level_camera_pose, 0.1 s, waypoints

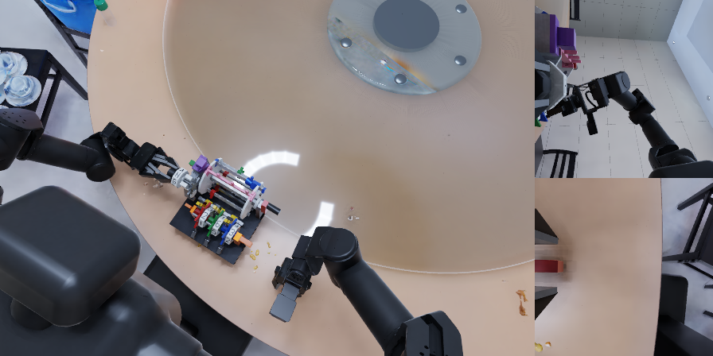R 52 949 -15, -15 94 -31, -90 0 44, 41. L -254 833 278, 83 -26 -50, -52 1 -86, 26. Camera 1010, 0 95 30, 100 0 0
R513737246485594469410500544041 L436708320583474450448501414026

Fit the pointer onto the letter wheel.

R512741245484593468410500544040 L436708320583474451448499414000
